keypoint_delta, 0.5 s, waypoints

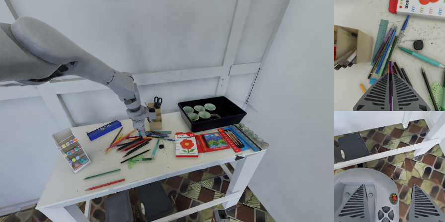R 235 926 189, -2 96 26, 100 2 2, 119. L -139 600 579, 6 98 19, 21 18 -96, 5. Base. Camera 647, 0 59 81, 100 1 0

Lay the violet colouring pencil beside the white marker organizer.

R500500500 L363496399522493434521508424 B500500500
